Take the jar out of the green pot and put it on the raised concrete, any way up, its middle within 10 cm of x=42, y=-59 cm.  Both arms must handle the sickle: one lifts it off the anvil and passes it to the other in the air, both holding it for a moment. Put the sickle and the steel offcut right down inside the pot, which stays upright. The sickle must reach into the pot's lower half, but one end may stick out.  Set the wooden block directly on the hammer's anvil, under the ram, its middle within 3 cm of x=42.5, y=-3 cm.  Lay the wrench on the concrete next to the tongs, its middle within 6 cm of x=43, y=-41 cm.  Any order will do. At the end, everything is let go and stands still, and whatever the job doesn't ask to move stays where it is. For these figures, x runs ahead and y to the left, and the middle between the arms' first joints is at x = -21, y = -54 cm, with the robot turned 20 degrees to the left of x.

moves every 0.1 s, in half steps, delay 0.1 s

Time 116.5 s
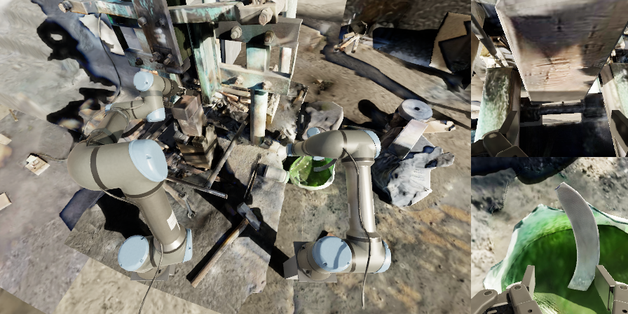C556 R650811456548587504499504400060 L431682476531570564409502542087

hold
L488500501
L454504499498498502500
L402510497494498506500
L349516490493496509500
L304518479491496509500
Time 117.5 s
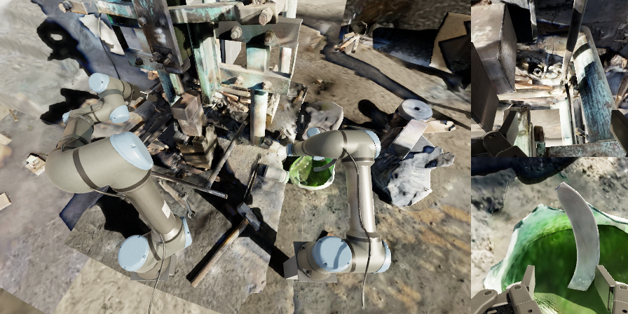C556 R650811456548587504499504400060 L376687468523577559407499538087

L220514357492492501500
L230508332496492498500
L247504313500492496500
L268498295504490496500
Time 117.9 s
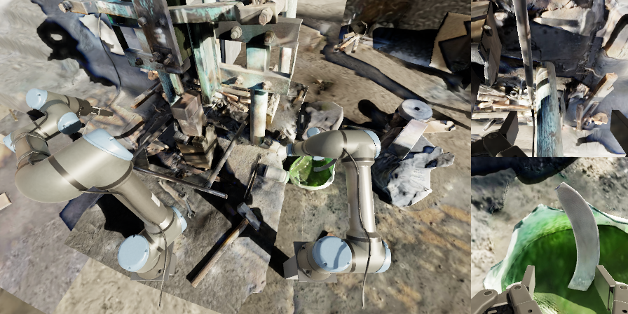C556 R650811456548587504499504400060 L325689441521579557406501533087

L295494285506488496500
L323488281508488495500
L353488287510488495500
L378482298512488499500
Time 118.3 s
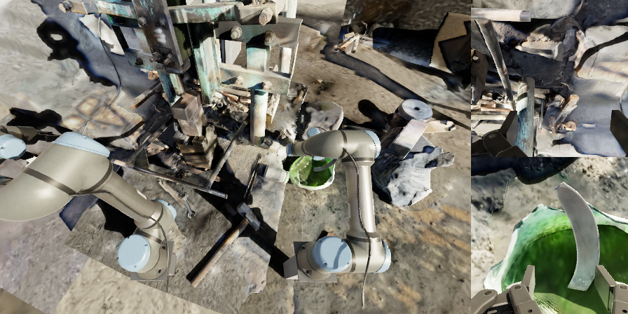C556 R650811456548587504499504400060 L288688401519577561404503526087

L403482316514488499500
L427484341512490501500
L447486369510490501500
L465488402508492501500
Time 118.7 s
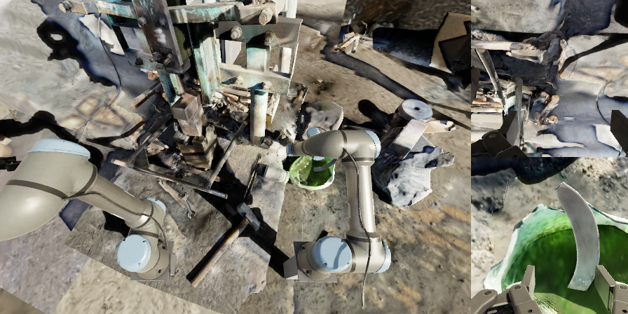C556 R650811456548587504499504400060 L271685369514571569402501519087

L480492439506494500500
L492498474
L498498494
hold
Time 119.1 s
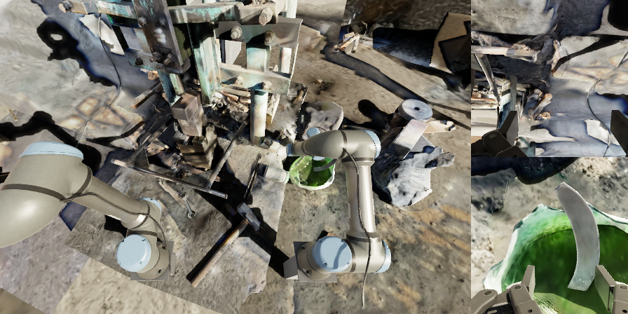C556 R650811456548587504499504400060 L267684358512569571401500516087

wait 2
L481496483502498502500
L429486431505492508500
L360476353509484517500
L310468268512476525500
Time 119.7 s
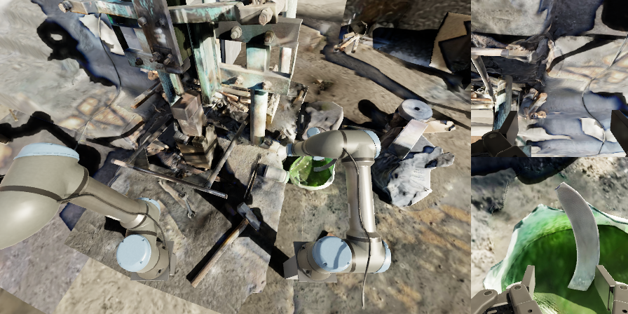C556 R650811456548587504499504400060 L259682350507568573401497513087

L372480330509484517500
L373480288507480520500
L372478232506476526500
L390480261506478524500
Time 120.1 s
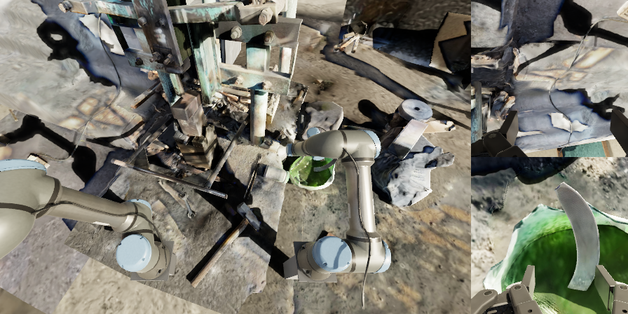C556 R650811456548587504499504400060 L232677312488563576402482499087

L424486267503478522500
L441488249502478524500
L451490281501480520500
L477496339499486514500
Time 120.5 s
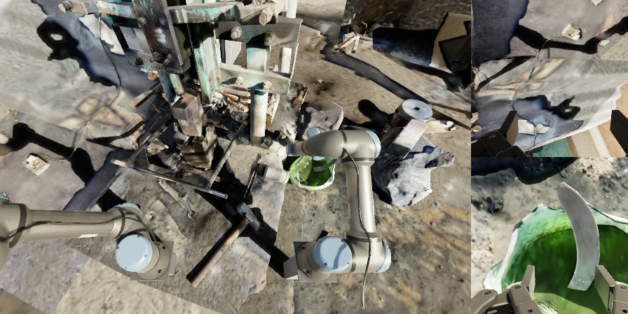C556 R650811456548587504499504400060 L217673264467558574407467484087

L489498391501490508500
L492500408499492508500
L499504480
L500504500
